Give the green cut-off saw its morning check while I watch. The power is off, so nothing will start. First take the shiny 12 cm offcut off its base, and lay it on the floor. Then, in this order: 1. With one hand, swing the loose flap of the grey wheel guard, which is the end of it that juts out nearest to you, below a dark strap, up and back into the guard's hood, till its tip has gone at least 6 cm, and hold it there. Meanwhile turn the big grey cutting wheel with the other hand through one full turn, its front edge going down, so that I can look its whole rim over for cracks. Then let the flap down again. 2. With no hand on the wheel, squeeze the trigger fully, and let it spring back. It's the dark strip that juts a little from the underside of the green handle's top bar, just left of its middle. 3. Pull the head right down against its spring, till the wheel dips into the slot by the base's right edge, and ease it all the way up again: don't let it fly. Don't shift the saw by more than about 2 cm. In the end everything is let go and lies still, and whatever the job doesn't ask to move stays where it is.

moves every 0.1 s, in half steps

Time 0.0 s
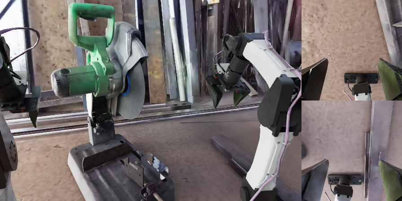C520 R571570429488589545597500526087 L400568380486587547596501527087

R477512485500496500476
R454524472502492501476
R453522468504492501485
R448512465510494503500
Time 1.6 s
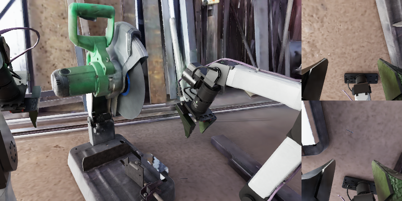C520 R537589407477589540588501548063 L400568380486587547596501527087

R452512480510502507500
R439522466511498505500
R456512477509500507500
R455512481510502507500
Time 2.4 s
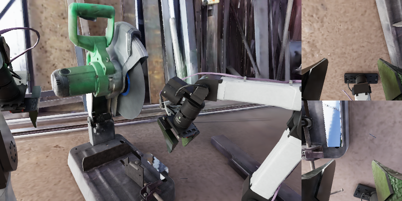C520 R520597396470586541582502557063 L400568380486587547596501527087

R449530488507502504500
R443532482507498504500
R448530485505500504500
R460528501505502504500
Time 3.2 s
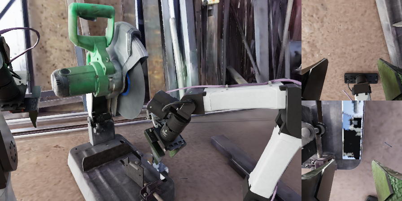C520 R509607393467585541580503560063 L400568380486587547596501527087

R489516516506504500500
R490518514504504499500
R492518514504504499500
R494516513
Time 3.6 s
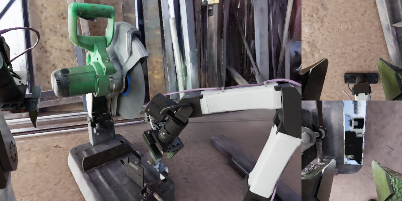C520 R507609394467585541580503560063 L400568380486587547596501527087

R497510512
R499506510
R500504508
R502504507
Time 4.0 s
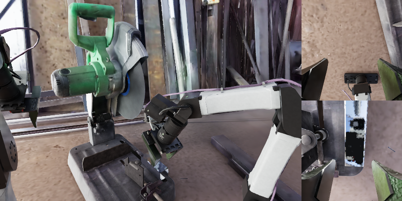C520 R506610394466585541580503559063 L400568380486587547596501527087

R502504507
R504504507
R504504507
R503504505
hold
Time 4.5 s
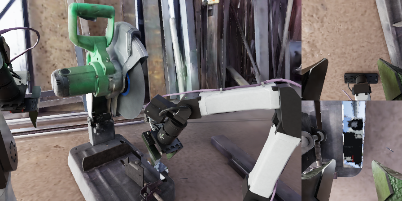C520 R507610395467584543581501559063 L400568380486587547596501527087

hold
hold
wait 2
R494512507
R488526513
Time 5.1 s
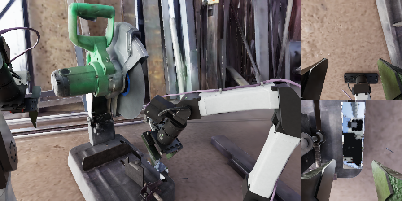C520 R506611395468584543581501559063 L400568380486587547596501527087

R484536518500498500500
R481540522
R478536521
R475534522501492504500
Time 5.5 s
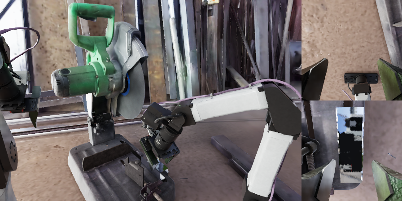C520 R505618398470585544582500557063 L400568380486587547596501527087

R476530520501492504500
R476528518501492504500
R479516509499490504500
R483506501499490504500
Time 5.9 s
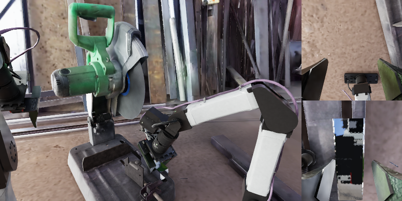C520 R503623401470584545582499557063 L400568380486587547596501527087

R488498497497492503460
R491498495497492503460
R493498494498492501460
R495500495498492501462
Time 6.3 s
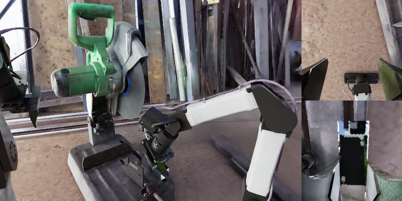C520 R502623402469584545581500558039 L400568380486587547596501527087

R495498495498494501462
R495498496498496501462
R501484490
R507472481
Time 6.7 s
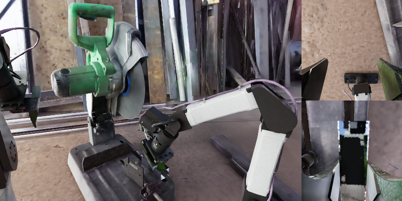C520 R502623402468584544581500559039 L400568380486587547596501527087

R513456475
R521440471
R518442474
R506446485
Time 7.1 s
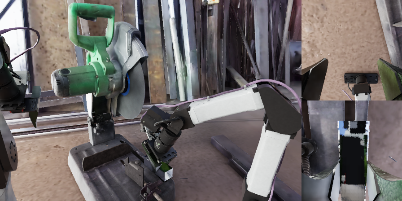C520 R505621398470586541579499561039 L400568380486587547596501527087

R497452495502502507490
R495458496504504507490
R492458498504504509490
R492458500504504509490
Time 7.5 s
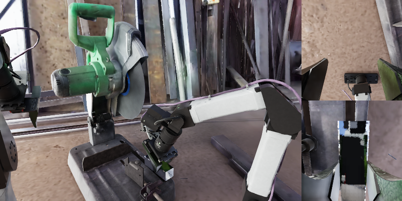C520 R506619397470586540579499561039 L400568380486587547596501527087

R493462502506504510490
R495472503504504507490
R501490502
R503500505
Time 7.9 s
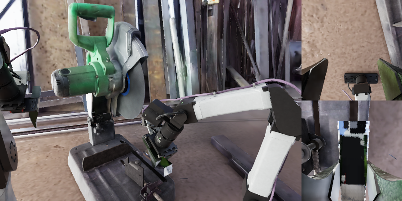C520 R504615397466584542580502560039 L400568380486587547596501527087

R503504505
R503502505
R501502504
R501502504
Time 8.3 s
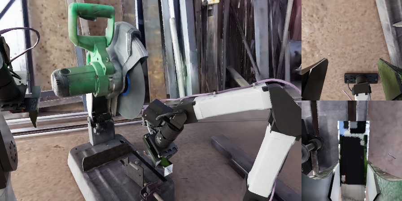C520 R505615397467584542580501560039 L400568380486587547596501527087

hold
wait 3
R516504523
R531504544
R547506561
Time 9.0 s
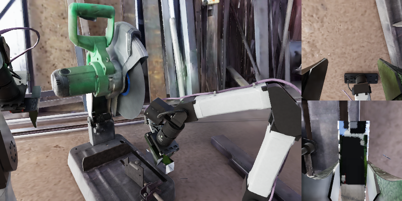C520 R508615402469584544582500557039 L400568380486587547596501527087

R553506565
R547508555499490502490
R541510553499488502490
R539512553499486504490
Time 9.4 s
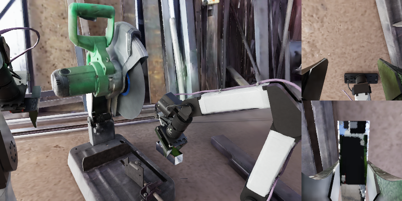C520 R518615414472585545584499554039 L400568380486587547596501527087

R539512554499486504490
R531532552500486506490
R519550551500484506490
R506556537498484506490
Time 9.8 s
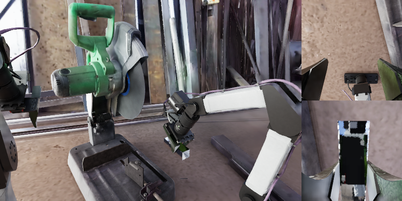C520 R526618424473584546585498553039 L400568380486587547596501527087

R488574530499484504490
R476582520498484506490
R473582513498486506490
R476572512498488506490
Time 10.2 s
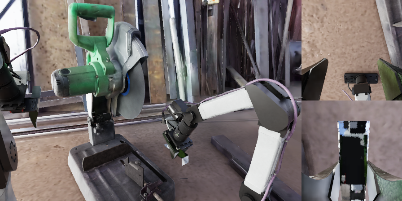C520 R525628427473585544583498555039 L400568380486587547596501527087

R478558512500490508490
R480550511500492508490
R486542506500492508490
R487540501498492506490
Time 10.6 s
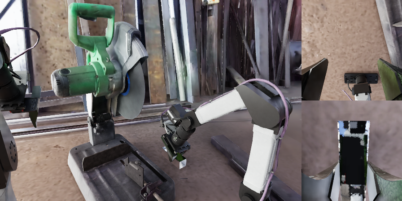C520 R524633429471584546583498556039 L400568380486587547596501527087

R490538497498492506490
R491540495497492503490
R494538492495492503490
R494538492495492503490
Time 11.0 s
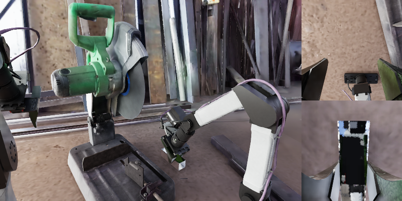C520 R523636430471584546583499556039 L400568380486587547596501527087

R494540492495492503490
R494542490495492503490
R496538491495492503490
R497530489495492503490
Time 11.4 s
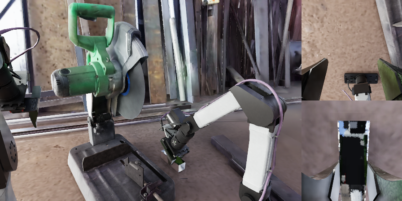C520 R523638430471584546583498556039 L400568380486587547596501527087

R494524490497492503490
R494524490497492503490
R497524489495492503528
R497524489495492503528
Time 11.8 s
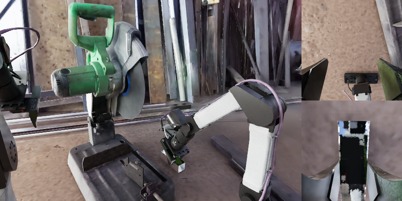C520 R523638430469583546583499556052 L400568380486587547596501527087

R497522489495494503525
R501520490494496500500
R505516491494498498500
R504508493
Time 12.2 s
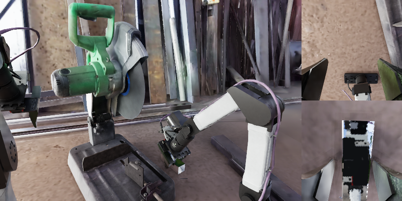C520 R522641429467584544581501558065 L400568380486587547596501527087

R504504495
R503502497
hold
hold
hold
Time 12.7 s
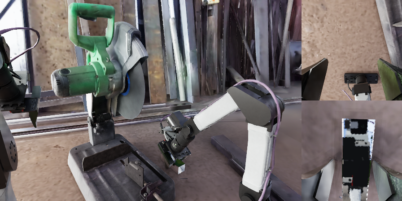C520 R522641429467584544581501558065 L400568380486587547596501527087

R506470493 L512496503506496493460
R509442490 L525490507511492489460
R509438490 L524490509513492489460
R501410496504496507500 L535486510519490485460
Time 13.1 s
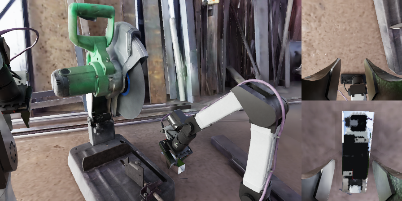C520 R524638427468585542581501559065 L401568380487587548595497531032

R497396497507492512500 L544478512524488480460
R498392493507488512500 L552474515527488478478
R491398495509478521500 L561468519532484474500
R484410498511470528500 L569468521536482469500
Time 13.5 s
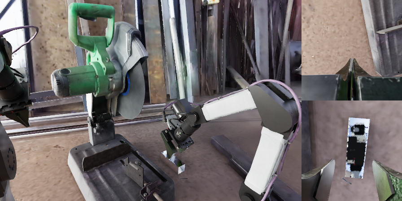C520 R523625427459580543577505563065 L407566382491583556592485537000

R478420496512462532500 L572464524539478465500
R472420496513458535500 L572460526541478464500
R464416496516454538500 L572456531544476462500
R461412499519454543500 L570456532544476462500
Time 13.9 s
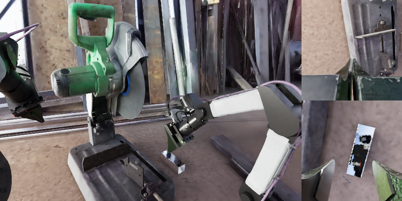C520 R522618427442573537565514575065 L417563384496574567583465544000

R458406501522452546500 L569454534544476462500
R456400502524452546500 L567452535546474463500
R456394500524450546460 L565450535546472463500
R454388502526450549460 L561448536546470463500
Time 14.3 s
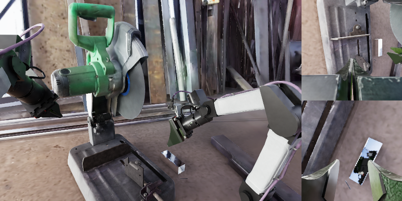C520 R518611427423558527546521586038 L430561387501562579571444543000

R453376504528452549460 L556442537545466465500
R453376504528452549481 L556438538545464465500
R454374502524452546489 L555436540548464464500
R456374502522452546500 L551436539548462464500
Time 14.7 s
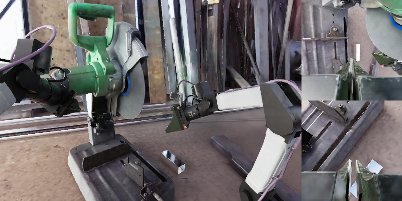C520 R513596429409538515524521595007 L443557391502549587557428539000

R467400499517462534500 L524442532539466472500
R471400494516464532500 L520438531537466473500
R473396492517466530500 L523438529537466473500
R474394497515468529500 L534444526534472474500
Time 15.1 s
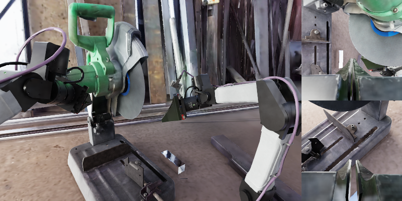C520 R509584430403524502507517598007 L451552394498537593544417534000

R474388497515470529500 L538446527532472474500
R474388495511472526500 L535446531532470474500
R476384495509472526500 L543452533530470473500
R481406493505478518500 L526460526525474478500
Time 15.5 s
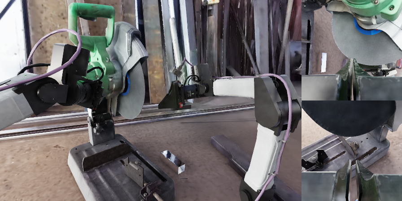C520 R505570432401513492494510599007 L460548397494527596533410527000

R482408491504480516500 L530458527525474478500
R482406491502482515500 L538454527527474477500
R479394494502480515500 L556450528528476475500
R484412491503484513500 L542454522523478477500
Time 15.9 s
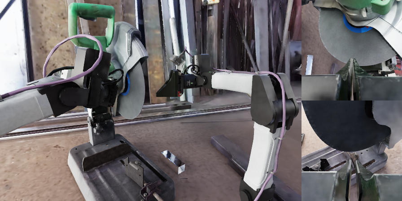C520 R503558433401506486487506599007 L470546401488520597525406522000

R482412489501484513500 L538442521525478478500
R479410486501482513500 L540426520528478475500
R474396491503480513500 L556420522528480473500
R479412488503484511500 L541436518523482477500
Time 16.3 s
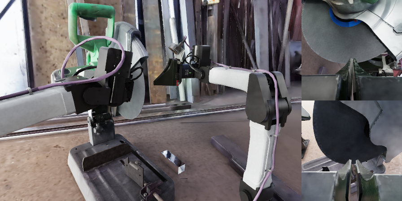C520 R501546434402500480480504598007 L480541405483513598517403515000

R483420487502486509500 L543442518520482479500
R485430486500488506500 L541442516520482479500
R484432489500488506500 L550440516520484479500
R485440487500490506500 L542450512518486480500
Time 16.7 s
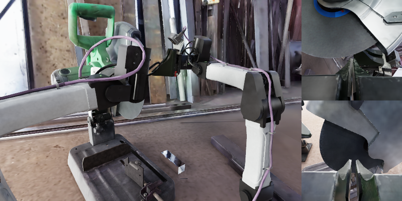C520 R499537434403497475475501597007 L489537408478507597510401509000

R489456489499492504500 L521458506514488485500
R491468489499494504500 L515460504513490485500
R493476490 L515462504512492487500
R493480490 L522464504511492489500
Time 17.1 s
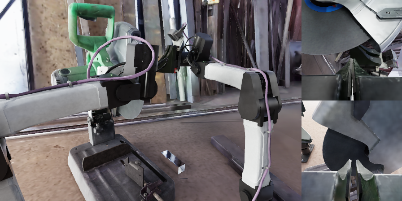C520 R499534433404495472472500596007 L492534410475503597505400505000

R494486492 L522472504509494490500
R494488492 L520476503508494494500
R493490494 L516474502506494493500
R495492496 L516474500505496495500
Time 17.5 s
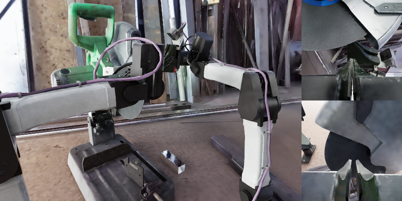C520 R498533432404495471471501596007 L495532411473502596502400502000

R498492499 L516476500505496495500
R499496502 L513482499505496497500
L508486500
R499500504 L505486497
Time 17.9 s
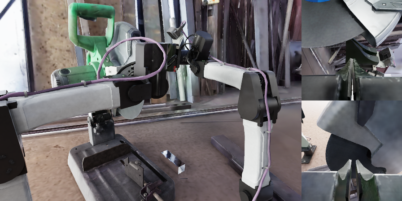C520 R498533432405495471471501596007 L497531411472501596500400501000

R499500504 L503486497
R499500504 L503488497
L505488497
L505490497
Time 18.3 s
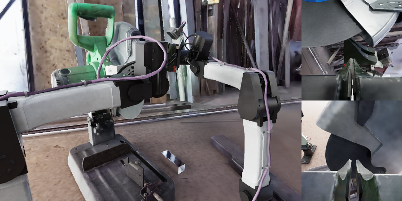C520 R498533432405495471471501596007 L497530411472500596500400500000

L502494499
hold
hold
hold
